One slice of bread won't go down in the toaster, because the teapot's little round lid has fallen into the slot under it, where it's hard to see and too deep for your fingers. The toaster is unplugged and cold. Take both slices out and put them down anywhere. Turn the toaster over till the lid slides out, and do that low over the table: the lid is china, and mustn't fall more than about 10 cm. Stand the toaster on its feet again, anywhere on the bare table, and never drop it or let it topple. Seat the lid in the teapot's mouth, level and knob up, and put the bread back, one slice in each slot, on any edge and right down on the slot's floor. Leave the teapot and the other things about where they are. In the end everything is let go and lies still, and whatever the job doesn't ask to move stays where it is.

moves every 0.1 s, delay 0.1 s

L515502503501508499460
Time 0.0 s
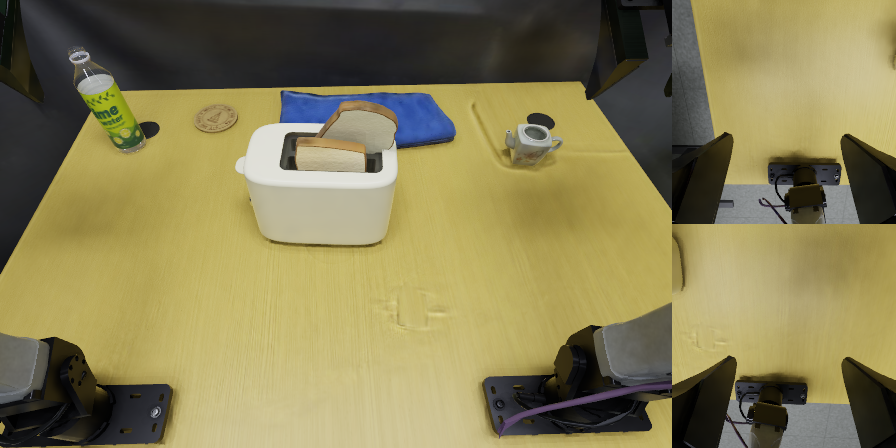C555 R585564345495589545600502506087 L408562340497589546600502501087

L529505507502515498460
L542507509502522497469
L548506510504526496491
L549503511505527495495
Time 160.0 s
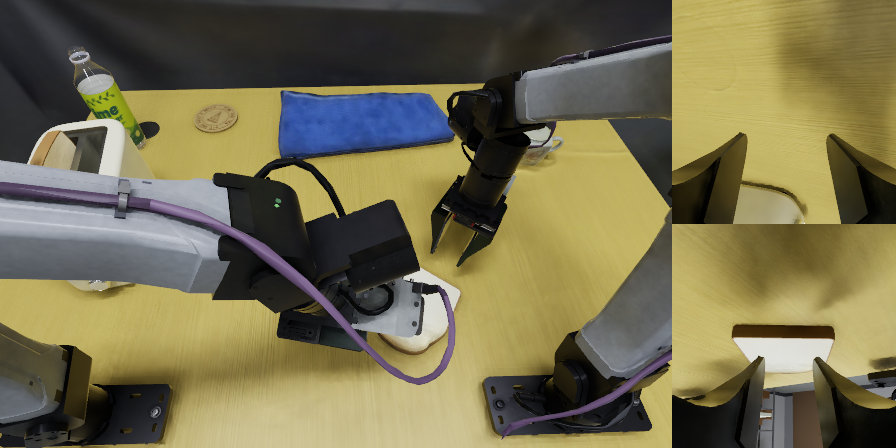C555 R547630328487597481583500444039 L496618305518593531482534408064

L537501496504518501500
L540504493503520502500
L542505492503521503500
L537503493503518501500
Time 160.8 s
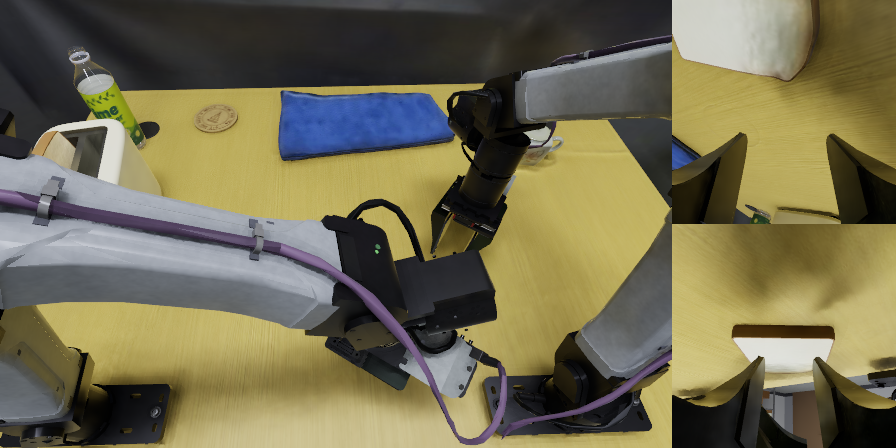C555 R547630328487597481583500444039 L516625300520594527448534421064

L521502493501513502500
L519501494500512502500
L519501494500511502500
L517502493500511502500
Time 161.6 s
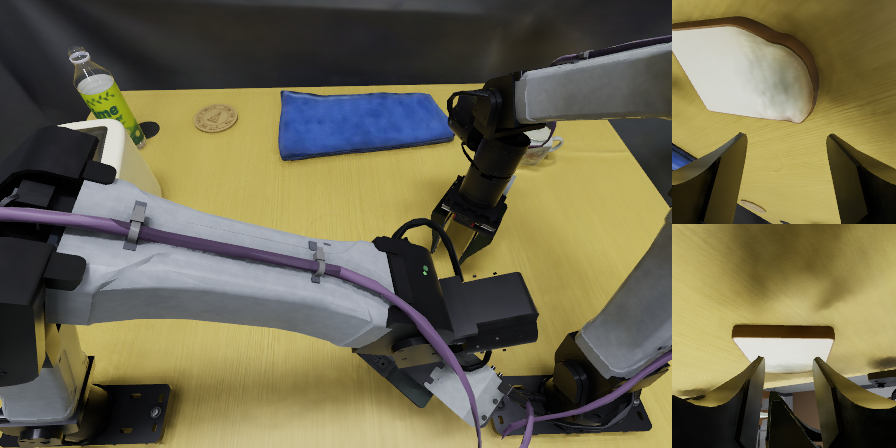C555 R547630328487597481583500444039 L524627298521595525436533431064

L510501494500508502500
L506500495500506502500
L503500496500505502500
L503499497500504502500
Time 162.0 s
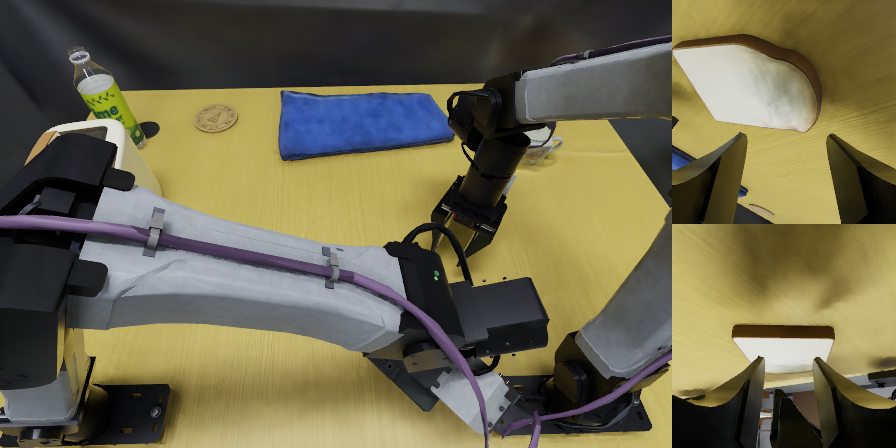C555 R547630328487597481583500444039 L526628297522595524434533433064

L503499497500504502500
L503499496500503502500
L502499496500503502500
L502499496500503502500
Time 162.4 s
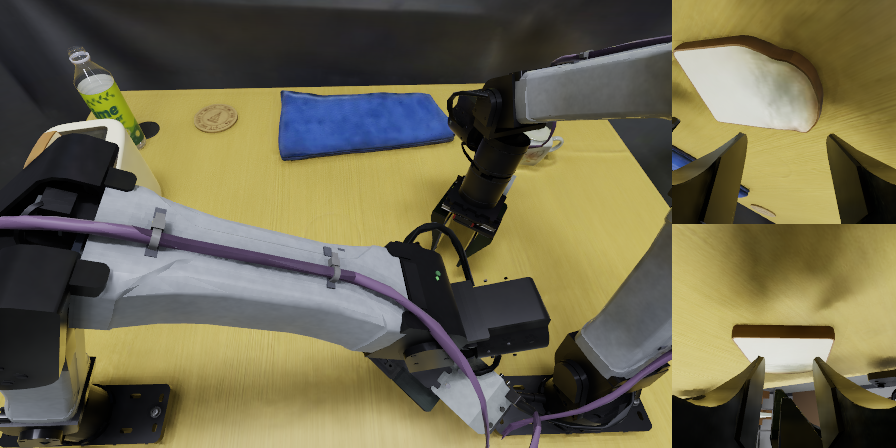C555 R547630328487597481583500444039 L526628297522595524433533433064

L501499497500503502500
L502499497500503502500
L502499497500503502500
L502499497500503501500
L502499497500503501500
L501499497500503501500
L501499497500503501500
L502499497500503501500
L501499497500503501500
L501499497500503501500
L502499497500503501500
L502499497500503501500
L501499497500503501500
L501499497500503501500
L501499497500503501500
L502499497500503501500
L501499497500503501500
L501499498
L501499498
L501499498
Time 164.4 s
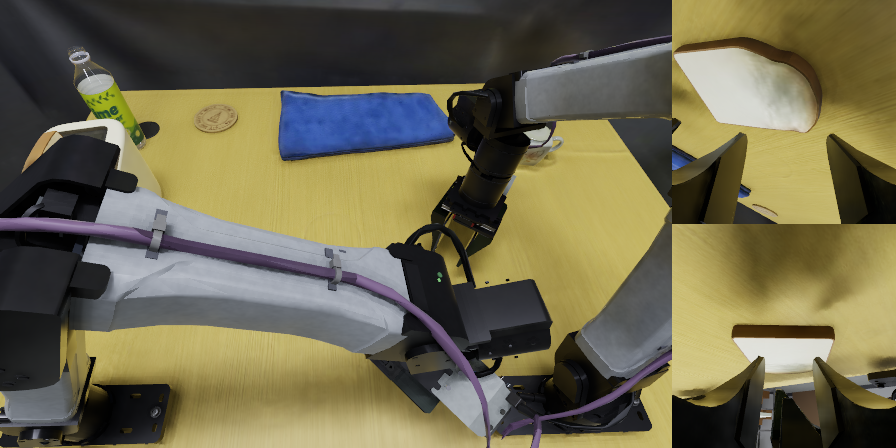C555 R547630328487597481583500444039 L526628297522595524432532434064

R493507496500501499500 L500507496500503500500
R486515492499501498500 L499515495501504500500
R486522491 L499521500501503500500
R490528494500503499500 L501524505
R495526499502504499500 L506521508
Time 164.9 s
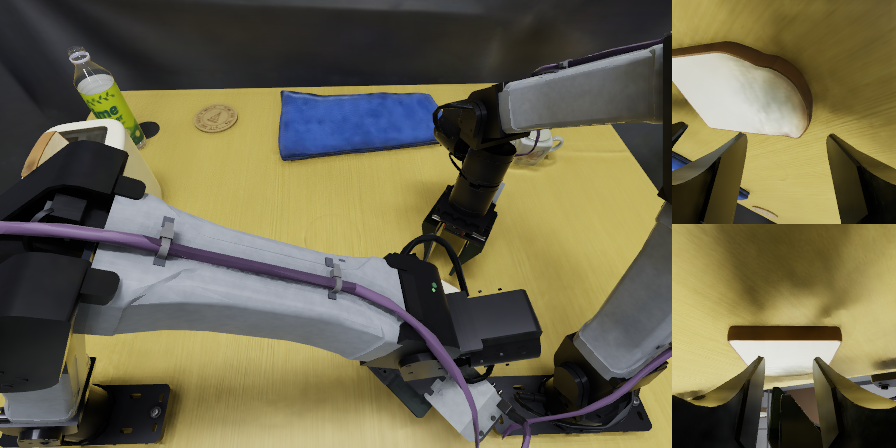C555 R544633324489597478584497446039 L525631296521595524431531435064

R496522503503504500500 L506521508
R495515503504503501500 L503518507
R494510502504502502500 L501516506
R492507499504501502500 L500512506
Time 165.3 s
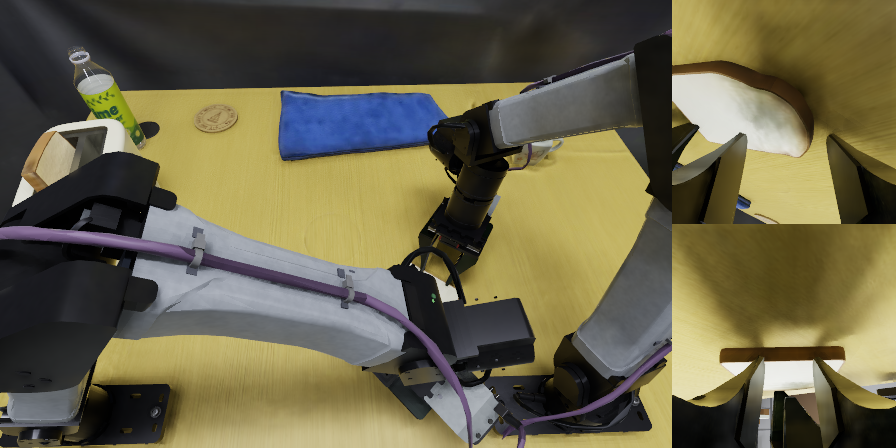C555 R543638323489597478583497445039 L527636297522595524430532436064

R490505495504501502500 L500510505
R487503489501502503500 L500508505
R485503483499502504500 L499508505
R485502480495502506500 L498508505
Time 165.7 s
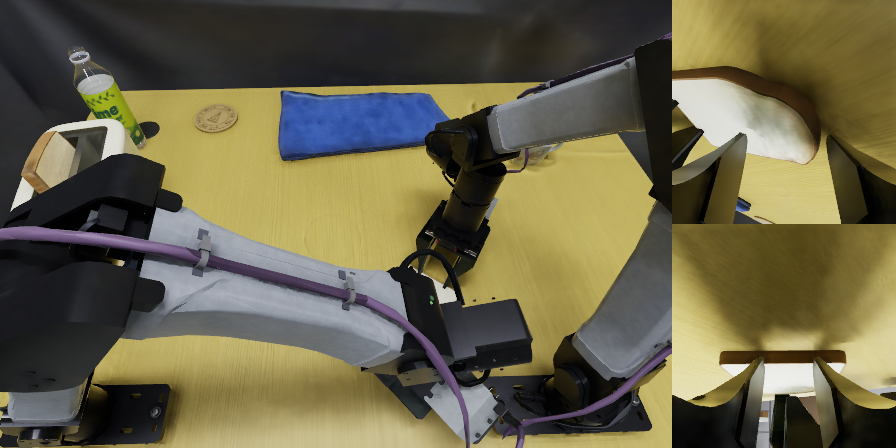C555 R542639322489597479584498445039 L527636297523594524430533436064

R485501477493502507500 L498508505
R484500473491503508500 L498507505
R484499471489502508500 L499506505
R486499474490502507500 L499505505
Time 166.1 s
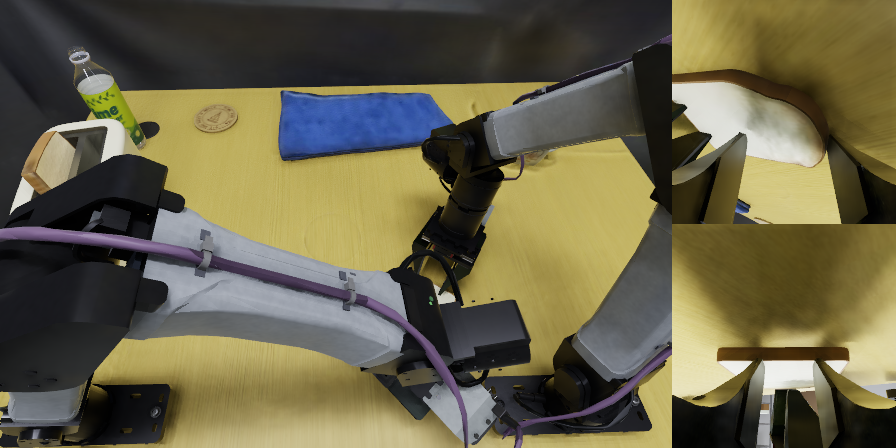C555 R540639319485596476583499445039 L527637297522595523430532436064

R488499476490502506500 L499505505
R491499480492503505500 L499501504505498495500
R493499483493503504500 L499497503510498490500
R494500485494503503500 L499496502514497486500
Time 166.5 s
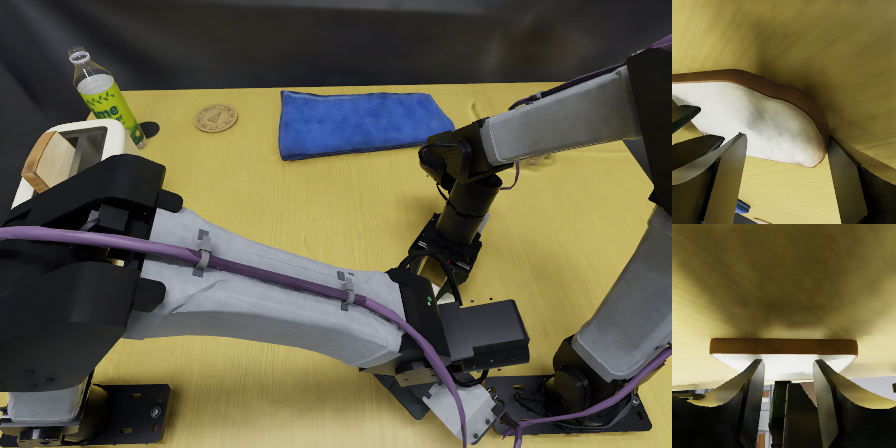C555 R537638315481594471583500445039 L527637297526593525431536437064

R495500487495502502500 L498495503516497486500
R496500489496502501500 L497495504516496485500
R496500490497502501500 L497494504515496485500
R497501492498502500500 L497494504515496485500
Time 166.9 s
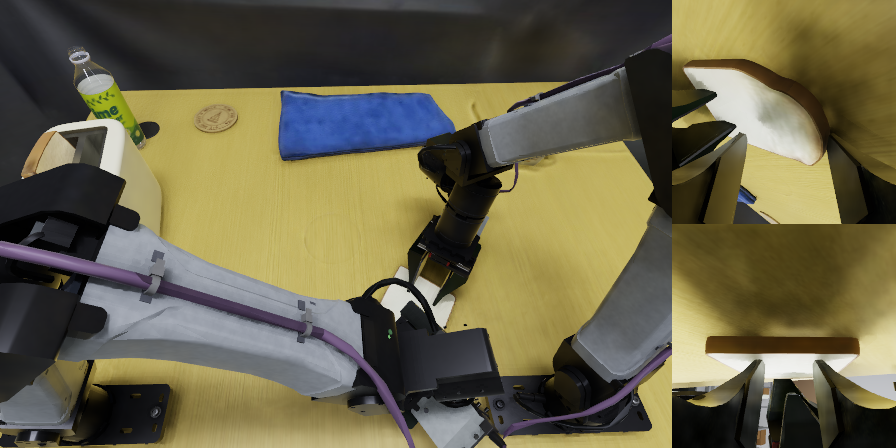C555 R537638315481594471583500445039 L526635296537586536436552443064

R497501493500502499500 L497494504515497486500
R497502494501502499500 L496493503515497485500
R498502496503502498500 L496493503514498485500
R499502499505502497500 L495494503514497485500
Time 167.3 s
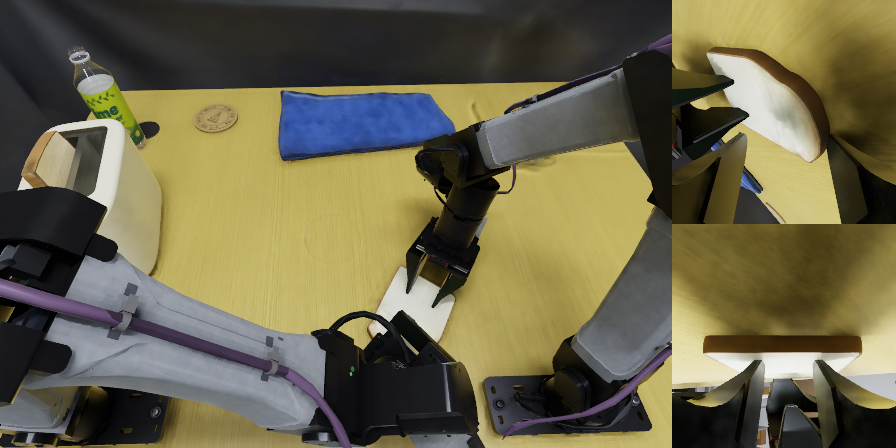C555 R536638314482594470583499445039 L525634295549574547444568452064

R500502502507502497500 L494496503514497486500
R500503503508502496500 L493495503514497486500
R500503504508502496500 L493495503514497486500
R501503505508502497500 L494496504511497490500
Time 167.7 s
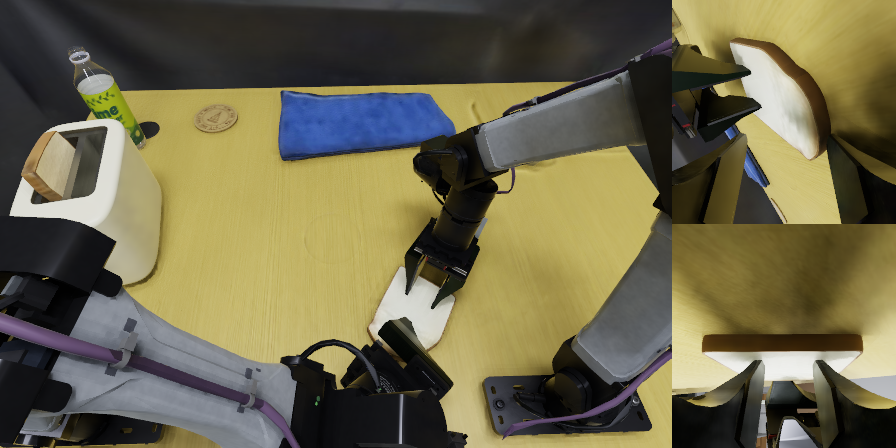C555 R536639314484595473583498445039 L524632295560558556457582462064

R501504505507502498500 L495497506508496495500
R501504505506502498500 L496498505505496498500
R501504505506501498500 L496498505504496499500
R501503505506501498500 L496498505503497499500
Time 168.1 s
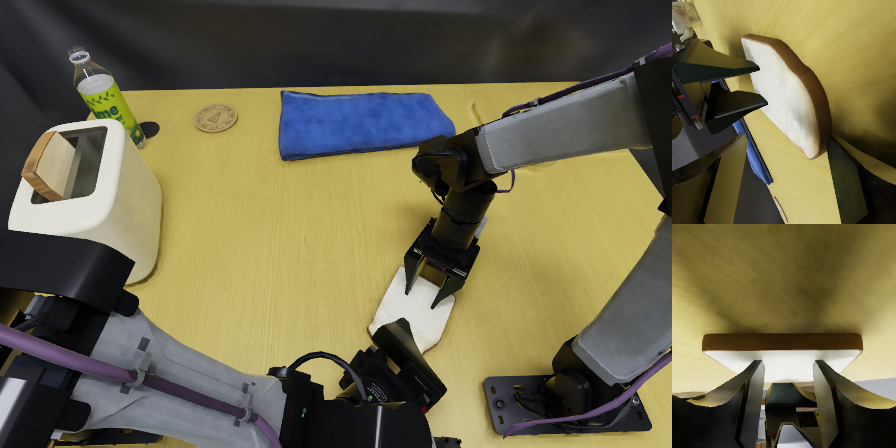C555 R536639314485595474583498445039 L524632295562553558460585466064

R501503505506501498500 L496498505503497499500
R501503505506501499500 L496499505503497499500
R501503505506501499500 L496498505503497499500
R501503505506502499500 L496498505503497499500
R501503505505502499500 L496499505503497499500
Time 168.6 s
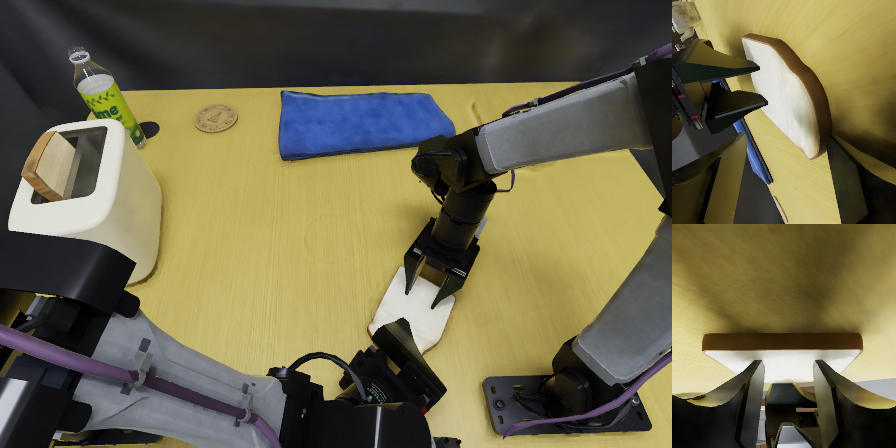C555 R536639314485596475583498445039 L524632295562553558460585466064

R501504505505501499500 L496499505503497499500
R501504505505501499500 L496498505503497499500
R501503505505501499500 L496498505503497499500
R501503505505501499500 L496499505503497500500
R501503505505501499500 L496499505503497500500
R501503505505501499500 L496498505503497500500
R501503505505501499500 L496499505503497500500
R501503505505501499500 L496499505503497500500
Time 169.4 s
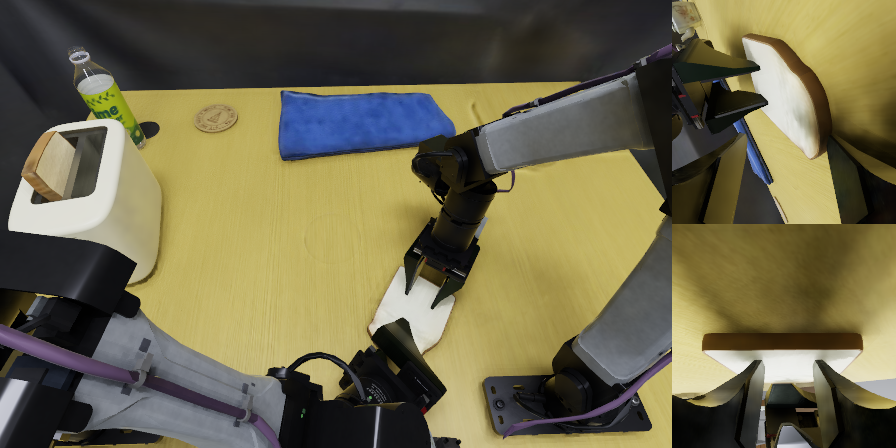C555 R536639314485596475583499445039 L524632295562553558460585466064

R501503505504501498500 L496499505503497500500
R501503505504501498500 L496499505503497500500
R501503505504501499500 L496498505503496499500
R501494506505502498500 L496499504503497500500
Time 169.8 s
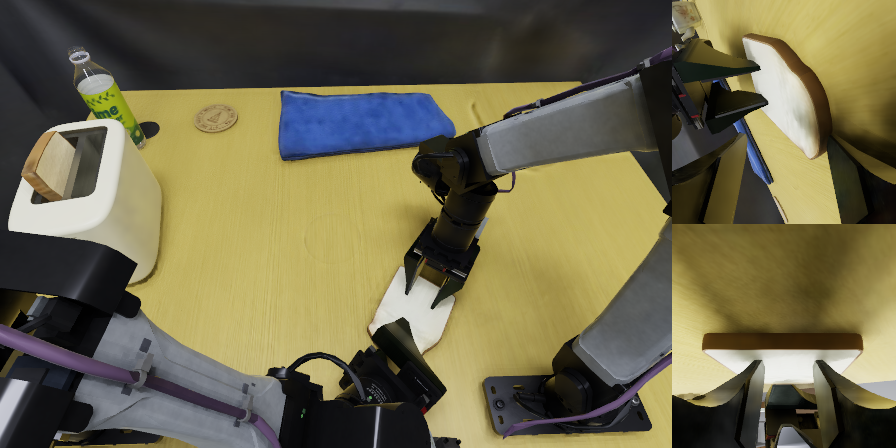C555 R536639314485596476583499444039 L524632295562552559460585466064

R502485506506502497500 L496499504502497500500
R506482514506502497500 L498500503498498503500
R510480519504502498500 L501501501494499506500
R512487523 L502502500491499509500
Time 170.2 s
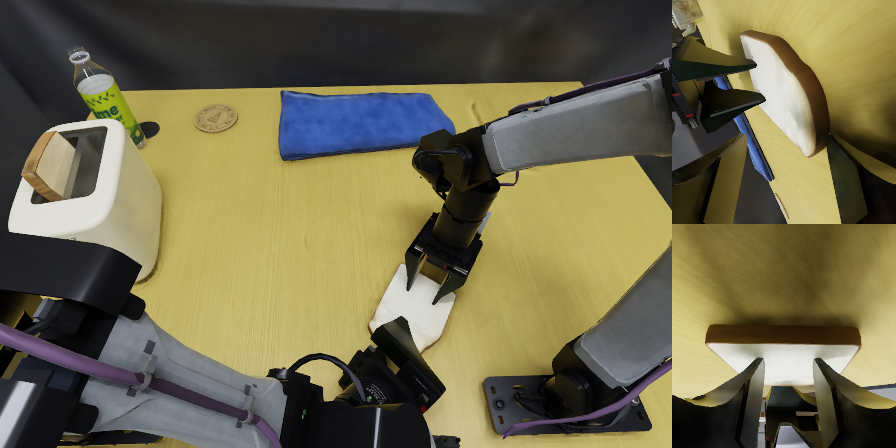C555 R537636316488598482583500444039 L524632295560552560460585467064

R513494522 L504503498488500510500
R510504512 L504504497485500512500
R506511503497498500500 L503504496482501515500
R502513500498498500500 L502505495480501515500
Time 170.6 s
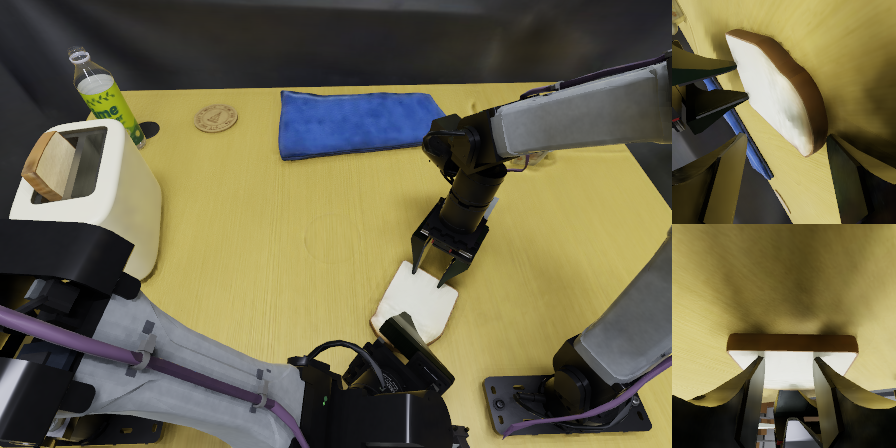C555 R540637322489598483582500442039 L525633297553563557451577460064

R501513502 L500505494481501515500
R500514501 L499505493483501513500
R501511501 L499506492482500514500
R501509501 L499507493481500515500
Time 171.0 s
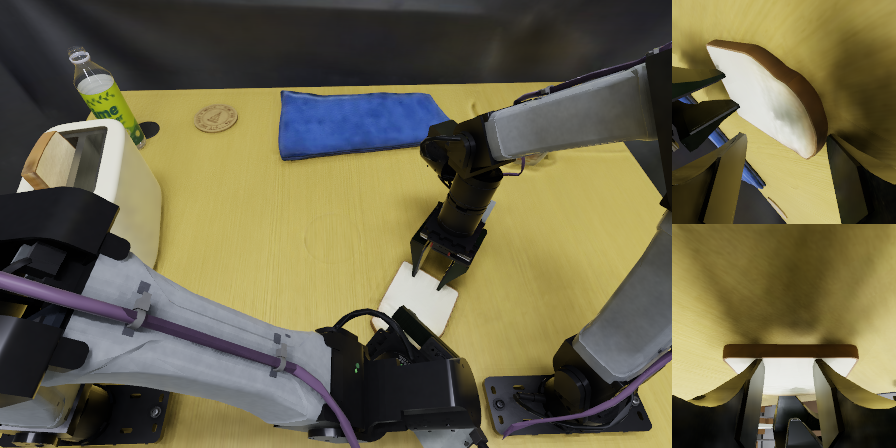C555 R540639322489598483582499442039 L526634298545575548443566451064

R501509501 L499507494480500517500
R501509501 L498507494480500518500
R501508501 L497508493479500518500
R501508502 L495509492479500518500
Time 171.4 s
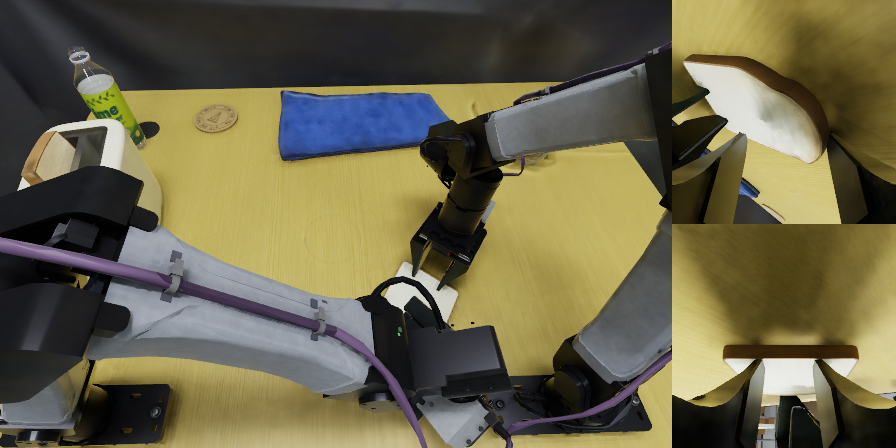C555 R540639322489598483582499442039 L528635299532587537435549442064

R501508501 L494507491483500513500
R501508501 L494505490488500509500
R501508501 L493504490492500505500
R501508501 L495503490493500504500
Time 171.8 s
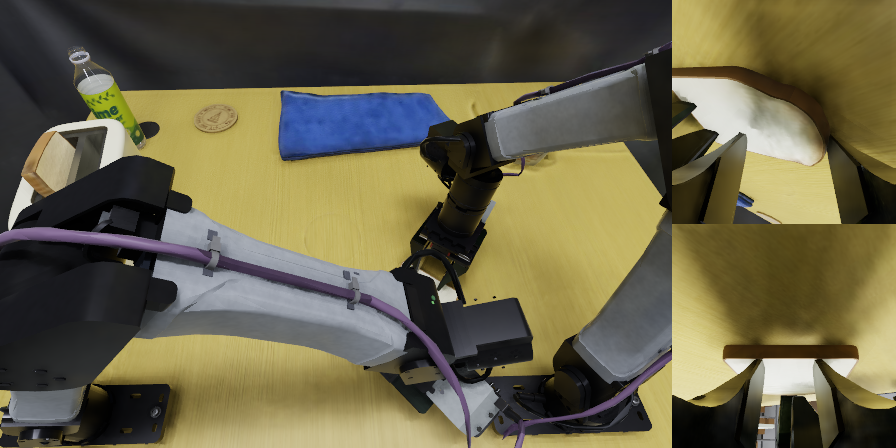C555 R540639322489598483582499443039 L528637299523593528431536437064

R501509501 L495503490493500504500
R501508501 L495503490493500504500
R501508501 L495503490494500503500
R501508502 L495503491494500503500
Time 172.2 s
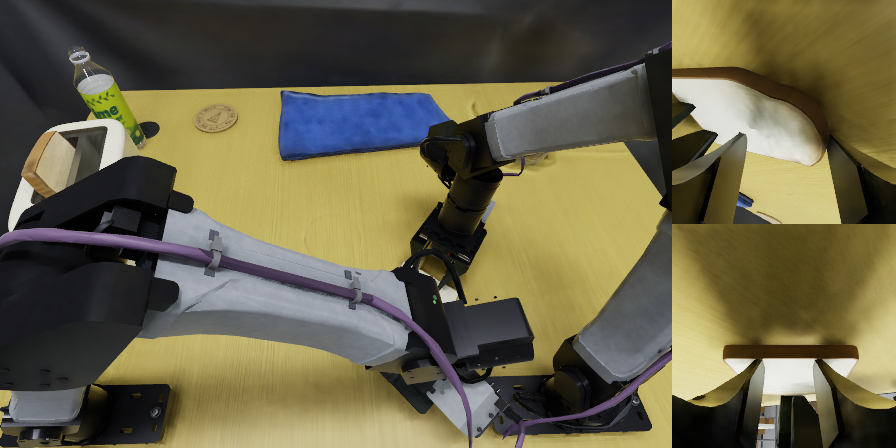C555 R540639322489598483582499443039 L528637299523594527431535437064

R501508502 L495503491494500503500
R501508501 L495502491494500503500
R501508501 L495503491494500503500
R501508501 L495503491494500503500
R501508502 L495502491494500503500
R501508502 L495503491494500503500
R501508501 L495503491494500503500
R501508501 L495502491494500503500
R501508501 L495503491494500503500
R501508501 L495502491494500503500
R501508501 L495503491494500503500
R501508502 L495503491494500503500
R501509501 L495502491494500503500
R501508501 L495502491494500503500
R501508501 L495503491494500503500
R501508501 L495503491494500503500
R501508501 L495502491494500503500
R503500504 L495502491494500503500
R504491506 L495503491494500503500
R507492511 L495503491494500503500
R509494515 L495502491494500503500
R510496515 L495503491494500503500
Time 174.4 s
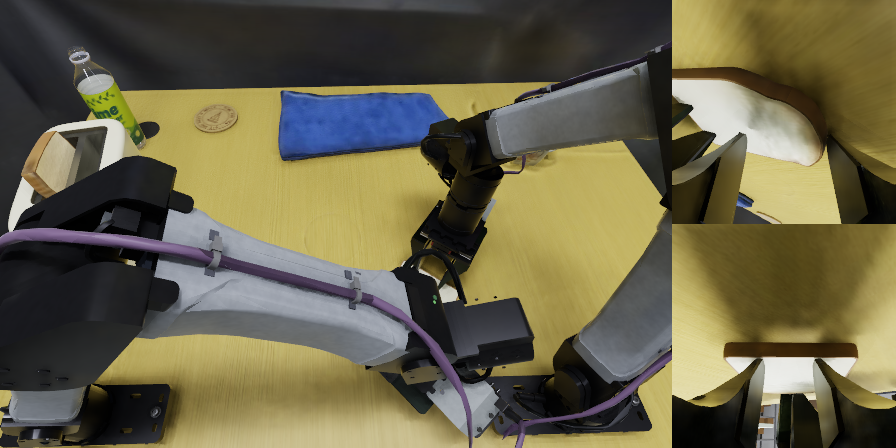C555 R541637323488598484582500443039 L528637299523594527431535437064

R507502510 L495503491494500503500
R505505505 L495503491494500503500
R504507504 L495502491494500503500
R504508505 L495502491494500503500
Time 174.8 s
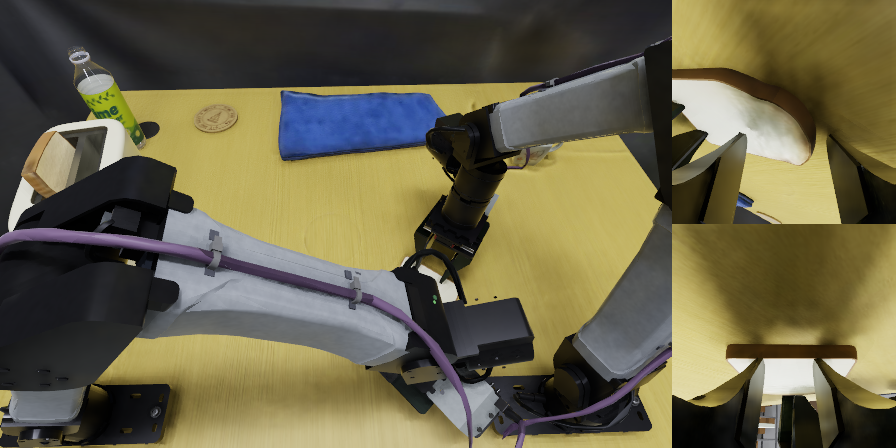C555 R541638325488598483582500442039 L528637299523594527431535437064

R504510505 L495502491494500503500
R504512505 L495502491494500503500
R504511505 L495502491494500503500
R504511505 L496502491494500503500
